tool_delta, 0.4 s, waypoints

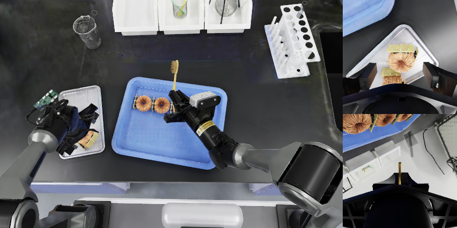R -33 707 335, -55 15 82, -76 -50 -42, 4. L -322 774 248, -16 98 14, -54 4 -84, 81. Camera 856, -6 93 36, 100 7 0

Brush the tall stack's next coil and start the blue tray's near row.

R513519508499501501496 L498499526497500501501
